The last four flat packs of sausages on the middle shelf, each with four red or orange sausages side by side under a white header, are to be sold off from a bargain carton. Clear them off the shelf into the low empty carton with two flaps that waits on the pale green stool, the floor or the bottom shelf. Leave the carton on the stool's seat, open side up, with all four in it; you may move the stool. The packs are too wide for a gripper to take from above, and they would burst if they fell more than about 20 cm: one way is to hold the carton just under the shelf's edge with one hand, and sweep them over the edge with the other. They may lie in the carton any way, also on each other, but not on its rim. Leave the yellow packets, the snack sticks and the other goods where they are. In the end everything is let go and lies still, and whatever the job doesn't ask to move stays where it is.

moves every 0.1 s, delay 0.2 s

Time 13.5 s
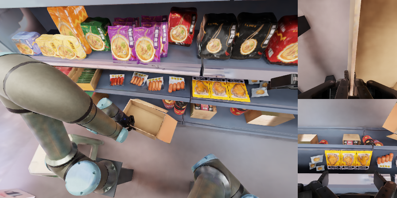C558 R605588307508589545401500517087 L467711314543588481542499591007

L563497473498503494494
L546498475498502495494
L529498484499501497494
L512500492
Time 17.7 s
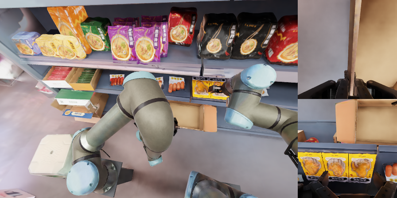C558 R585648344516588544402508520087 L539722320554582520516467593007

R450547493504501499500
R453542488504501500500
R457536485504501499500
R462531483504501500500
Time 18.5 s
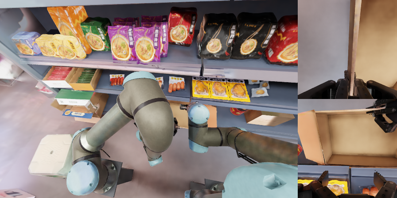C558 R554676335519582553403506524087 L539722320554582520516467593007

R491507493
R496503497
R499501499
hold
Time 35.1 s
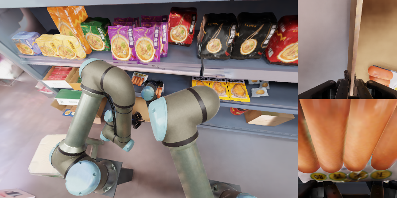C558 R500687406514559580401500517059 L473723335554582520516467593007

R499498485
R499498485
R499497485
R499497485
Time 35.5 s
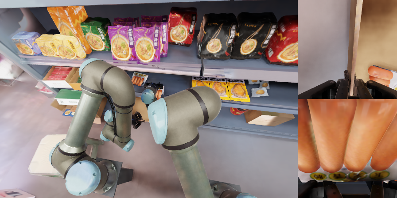C558 R499687400514559580401500517059 L473723335554582520516467593007

R499497485
R499494485
R500491485
R499484486
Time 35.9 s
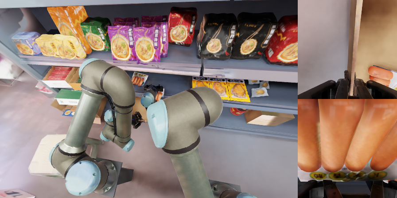C558 R499687395514559580401500517059 L473723335554582520516467593007

R499480486
R499478487
R500479488
R500484492
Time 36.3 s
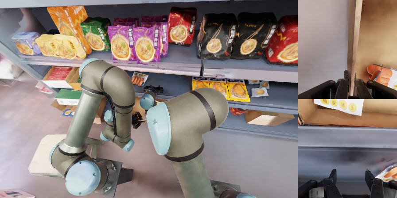C558 R499681389514559580401500517059 L473723335554582520516467593007

R500488495
R500494498
R500495499
R500497500
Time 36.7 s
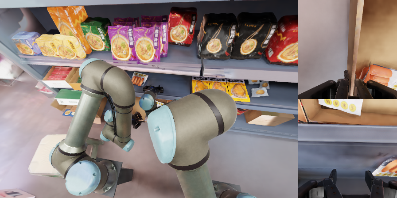C558 R499677387513559580401500517059 L473723335554582520516467593007

R500497500
R499498500
R499498500
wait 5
L489498498
L471495494
L464493491
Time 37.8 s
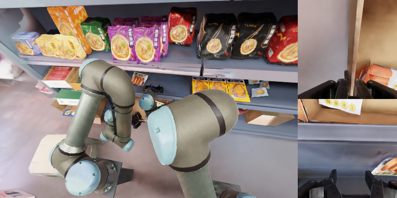C558 R499677387513559580401500517059 L472723335554582520516466593007

L477495494
L493498498
hold
hold
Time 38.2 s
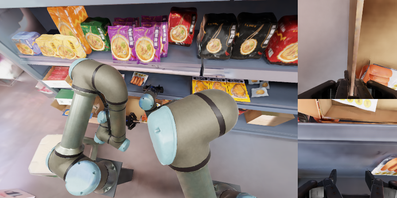C558 R499676387513559580401500517059 L463722333554581520516466593007

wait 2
R499500504
R494501514
R488503528
R482506541500499499500
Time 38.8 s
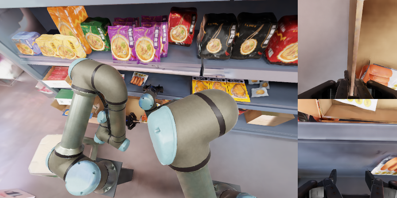C558 R498676389513558580401500517059 L463722333554582520516467593007

R478507551
R474508558
R472508562501499500500
R472507562
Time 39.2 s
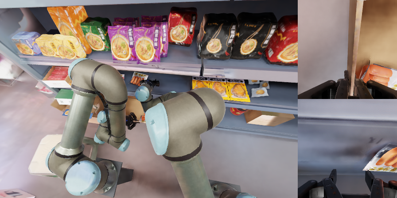C558 R490677406513558580401500516059 L463722333554582520516467593007

R473507559
R476507555500499500500
R478507549
R481506541500499499500
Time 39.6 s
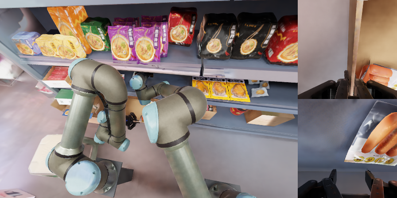C558 R480678429512557581401500515059 L463722333554582520516467593007

R486505532
R490505523500499499500
R494505513
R497505505
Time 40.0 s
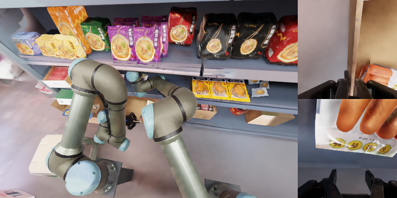C558 R474678442512556582401500514059 L463722333554582520516467593007

R500504501
R500504500
R500504500
R501505500
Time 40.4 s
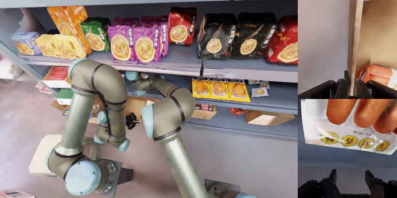C558 R473678444511556582401500513059 L463722333554582520516467593007

R501505499
R500503500
hold
hold
hold
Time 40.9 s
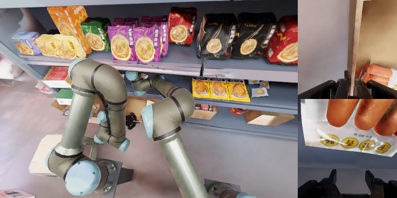C558 R473679444511556582401500513059 L463722333554582520516467593007

hold
R500502499
R500504499
R500507499
R500510499499500501500
R499512498
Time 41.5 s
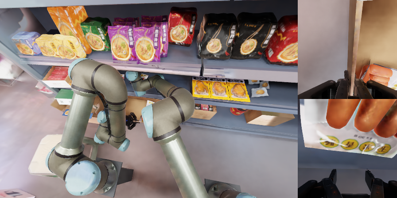C558 R474680443511556582401501513059 L463722333554582520516467593007

R499514498498500501500
R500514496
R499512495
R498508492
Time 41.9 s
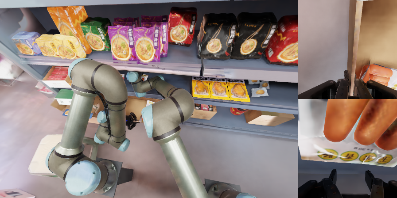C558 R473685443511558581401500513059 L463722333554582520516467593007

R496506490499500500500
R495502487
R495496487
R495496486
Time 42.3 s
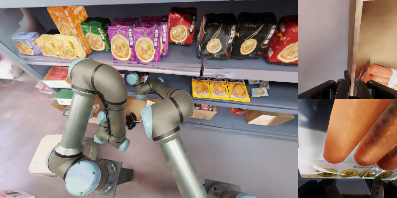C558 R473689439511559580401500513059 L463722333554582520516467593007

R495496486
R495496485
R495496485
R495496486
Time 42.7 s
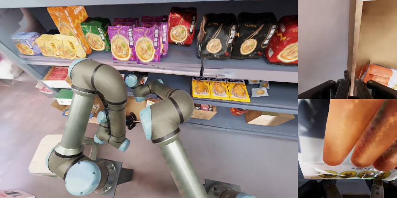C558 R471688434511559580401500513059 L463722333554582520516467593007

R494496486
R494496486
R495496485
R495496486
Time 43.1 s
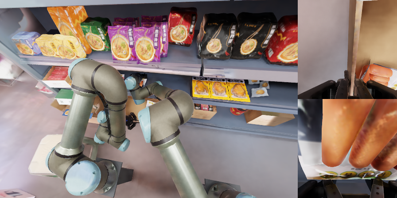C558 R469688428511559580401500513059 L463722333554582520516467593007

R495497486
R495497486
R495497485
R495497485
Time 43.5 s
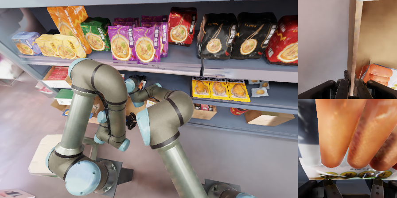C558 R468688423511559580401500513059 L463722333554582520516467593007

R494497485
R495497486
R495497486
R495497486
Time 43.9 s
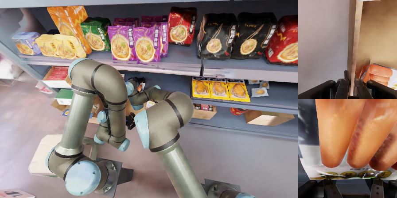C558 R466688418511559580401500513059 L463722333554582520516467593007

R494497485
R494497485
R495497485
R495497485
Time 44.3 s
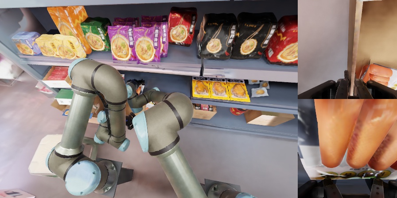C558 R464688412511559580401500513059 L463722333554582520516467593007

R495497485
R495497485
R495497486
R495496486
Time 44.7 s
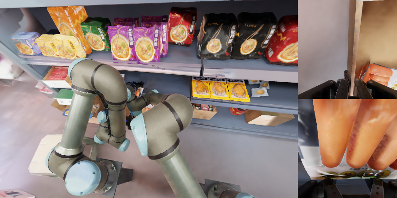C558 R463688407511559580401500513059 L463722333554582520516467593007

R494495486
R495491486
R495487486
R495481486
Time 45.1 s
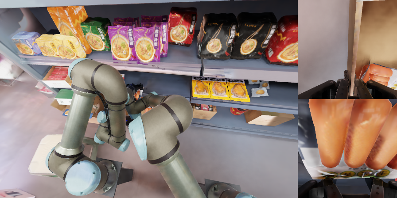C558 R461688401511559580401500513059 L463722333554582520516467593007

R495477487
R496475489
R497476490
R497482493
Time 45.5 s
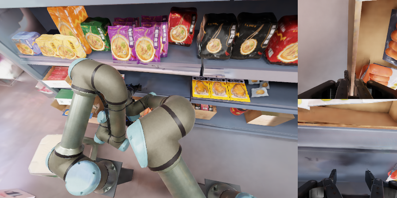C558 R460681397511559580401500513059 L463722333554582520516467593007

R498487495
R499493498
R499495499
R499497500
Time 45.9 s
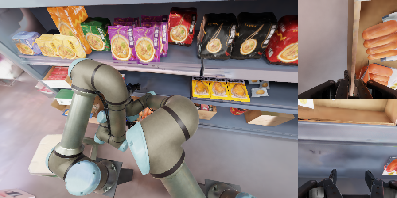C558 R459677395511559580401500513059 L463722333554582520516467593007

R499497500
R500496500
R500496500
R500497500
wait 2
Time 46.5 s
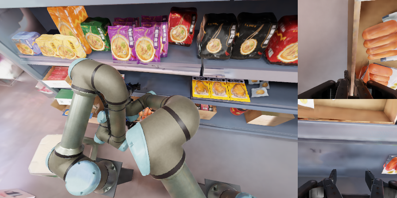C558 R459676394511559580401500513059 L463722333554582520516467593007

L496501502
L484503507500500501493
L467505513
L452504518499500502493
L443502519
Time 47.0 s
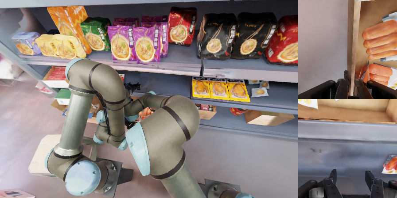C558 R459676394511559580401500513059 L457722335554582520517467593007

L440499517
L442497513500500499493
L452495508501500498493
L469496504
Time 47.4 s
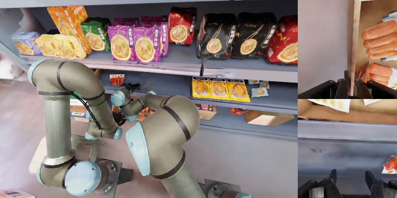C558 R459676394511559580401500513059 L436723341553583519517468593007

L487498501
L497500500
hold
hold
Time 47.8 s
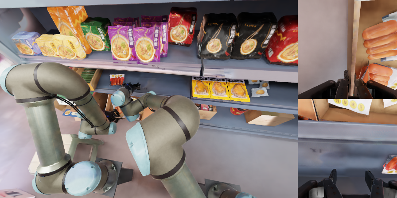C558 R459676394511559580401500513059 L428722342554582520516466593007

hold
R497500502
R490501509
R480503517
R471508525
R463509529
R458509531
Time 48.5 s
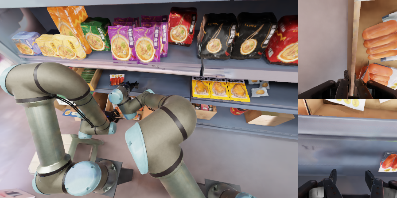C558 R453676400511559580401500513059 L428722342554582520516466593007

R455509530
R454509528
R455509524
R459509519
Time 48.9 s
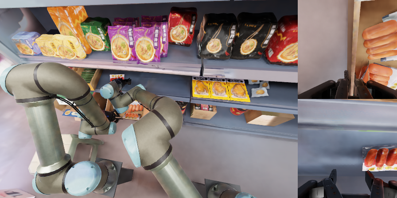C558 R436677411511558580401500513059 L428722342554582520516467593007

R464508514
R470508510
R476507506
R482506503
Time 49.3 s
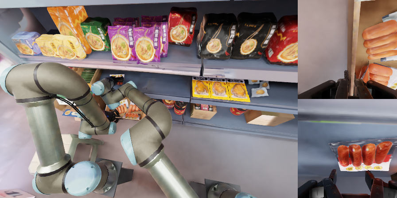C558 R422679417511558580401500513059 L428722342554582520516467593007

R489505501
R496505500
R500505500
R501504500
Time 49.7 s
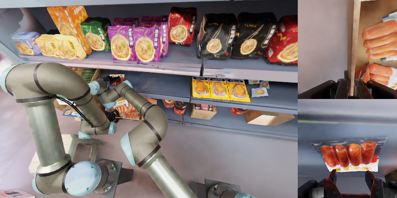C558 R417679418511559580401500513059 L428722342554582520516467593007

R500503500
R500504500
R500503500
R501502500
hold
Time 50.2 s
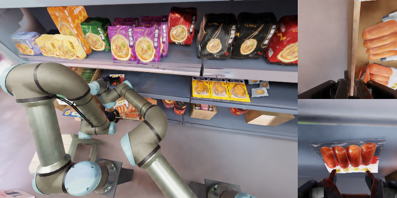C558 R417680418511559580401500513059 L428722342554582520516467593007

hold
hold
hold
R500500501
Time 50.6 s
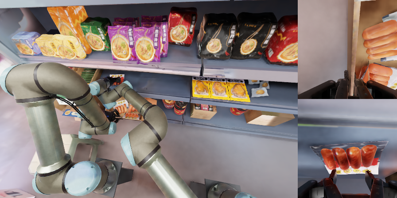C558 R418681418511559580401500513059 L428722342554582520516467593007

hold
R500502501
R500506500
R500505500
R500504500
R500504499
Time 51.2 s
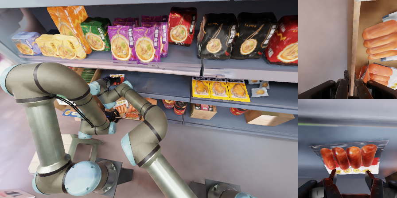C558 R418681418511559580401500513059 L428722342554582520516467593007

R500504499
R500505499
R500505500
R500505500
R500504500
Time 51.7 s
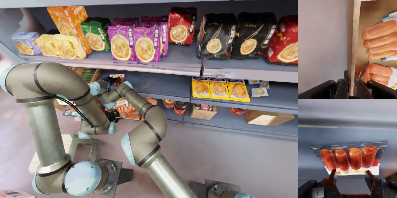C558 R418682418511559580401500513059 L428722342554582520516467593007

R500504500
R500504500
R500504500
R500504500
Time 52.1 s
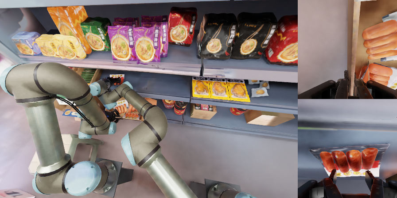C558 R418683418511559580401500513059 L428722342554582520516467593007

R500504500
R500503500
R500503500
R500503500
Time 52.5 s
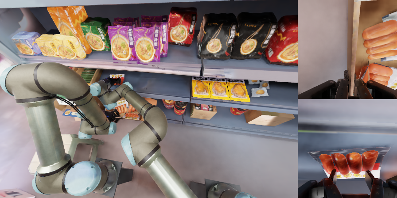C558 R418684418511559580401500513059 L428722342554582520516467593007

R500503500
R500503500
R500503500
R500503500
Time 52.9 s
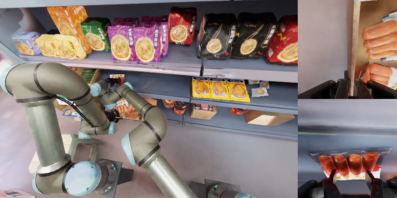C558 R418685418511559580401500513059 L428722342554582520516467593007

R500503500
R500503499
R500504499
R500505499
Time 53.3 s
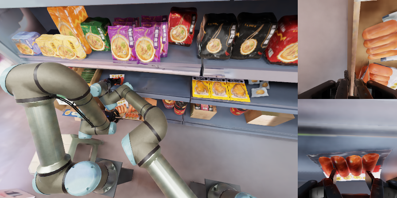C558 R418685418511559580401500513059 L428722342554582520516467593007

R500500500
hold
hold
hold
hold
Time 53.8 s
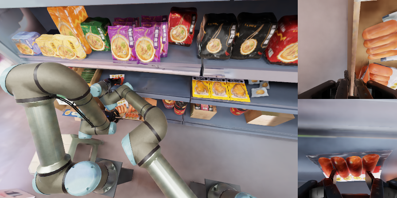C558 R418685418511559580401500513059 L428722342554582520516467593007

R501499499
R502500498
R505500496
R507501495
R509501492
R510500491
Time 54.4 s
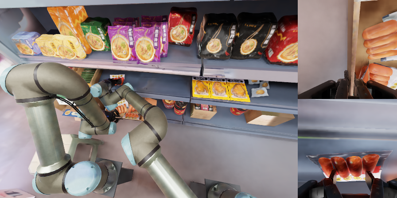C558 R419686417511559580401500513059 L428722342554582520516467593007

R511500490
R511499491
R512499491
R512499490
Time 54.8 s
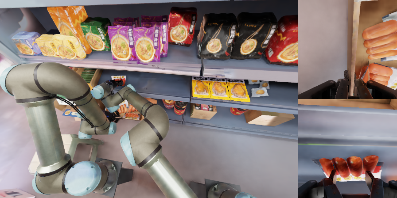C558 R423686414511559580401500513059 L428722342554582520516467593007

R512499490
R510499491
R507499494
R506497495
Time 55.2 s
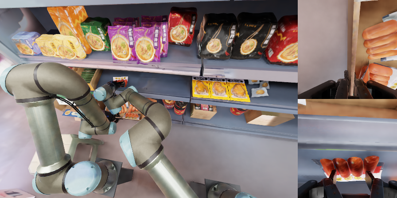C558 R427686410511559580401500513059 L428722342554582520516467593007

R507496495
R506495495
R505491499
R504487503
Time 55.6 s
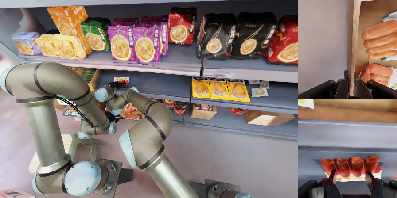C558 R430686408511559580401500513059 L428722342554582520516467593007

R503483508
R502483511
R500486511
R500489509
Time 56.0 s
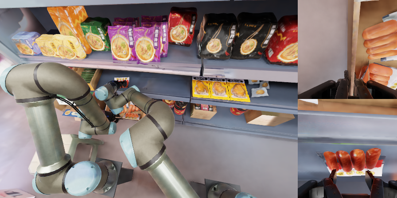C558 R431682411511559580401500513059 L428722342554582520516467593007

R500494505
R500499502
hold
hold
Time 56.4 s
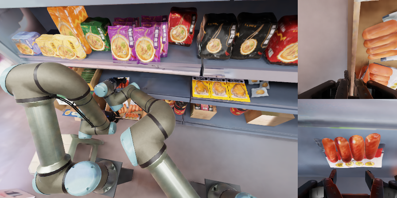C558 R431679413511559580401500513059 L428722342554582520516467593007

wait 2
R499501503
R497500514
R494500527501499500500
R494500538
R496501541502498499500
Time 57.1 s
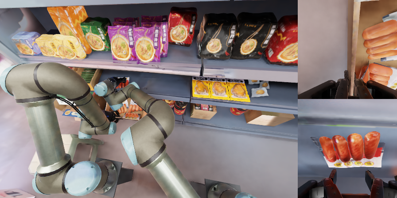C558 R429679417511558580401500513059 L428722342554582520516467593007

R499501540
R502501534502498499500
R503501526
R503501516
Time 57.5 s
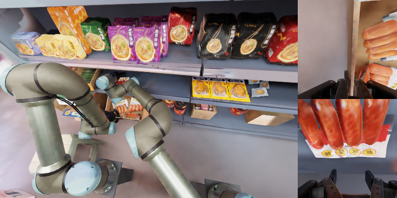C558 R428679432509557582401500511059 L428722342554582520516467593007

R502501507
hold
hold
R500498500
